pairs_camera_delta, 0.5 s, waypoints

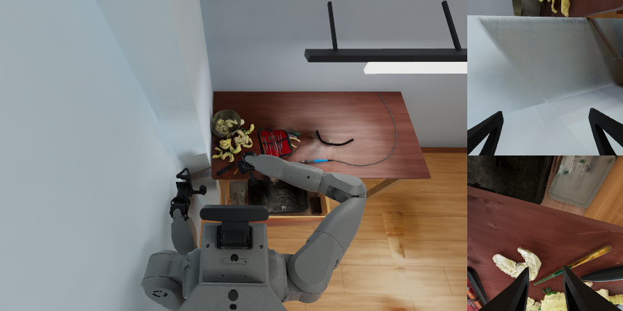R 71 68 1334, -1 23 97, -96 27 -8, 35. L -231 104 1233, 4 -66 75, 0 75 66, 89. Camera 1278, -2 -43 -90

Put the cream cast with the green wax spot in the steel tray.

R: position x=+15 y=-5 z=+0 rotation rx=+0.3 ry=-1.3 rz=-6.7 grip=+1 | L: grip=+1
